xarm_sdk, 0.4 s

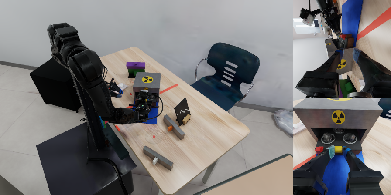R 314 -44 56, 59 72 -36, 78 -63 0, 18. L 210 60 78, 61 -68 -41, -32 26 -91, 22. Camera -124 -718 825, 41 61 -68, 83 -56 0
right.set_servo_cartesian([313.9, -44.0, 56.0, -179.5, -68.7, 50.4])
right.set_gripper_position(165)
left.set_servo_cartesian([209.5, 60.1, 77.8, -114.0, -3.2, -136.9])
left.set_gripper_position(201)

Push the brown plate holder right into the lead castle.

right.set_servo_cartesian([349.9, -10.3, 57.6, -181.9, -68.6, 51.4])
right.set_gripper_position(0)
left.set_servo_cartesian([209.5, 60.0, 77.8, -114.1, -3.2, -136.9])
left.set_gripper_position(200)
